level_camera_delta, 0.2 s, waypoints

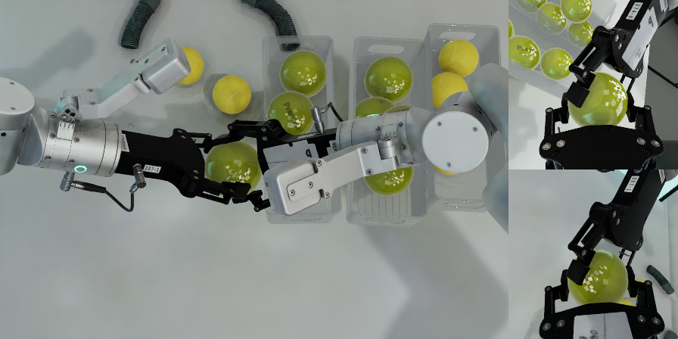R -26 700 210, -86 51 0, -29 -49 82, 64. L -37 699 209, 85 52 0, 30 -49 -82, 62. Camera 867, -1 96 28, 100 1 0

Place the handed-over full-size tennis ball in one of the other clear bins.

R500500500500500500486 L500500500500500500487
